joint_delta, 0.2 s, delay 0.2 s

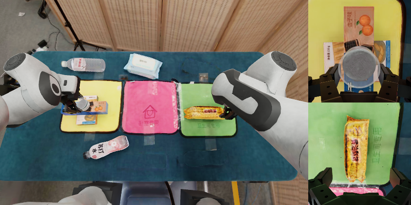R joints -26 -7 22 -146 16 138 23, 438 -262 159, -1 14 -99, -99 -10 0, 85. L joints 3 -2 14 -150 -16 145 69, 408 355 114, 1 -17 -99, -99 -12 1, 54. Camera 153 -4 850, 37 3 -93, 9 -100 0

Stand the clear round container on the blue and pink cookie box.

L500504500505499502501460
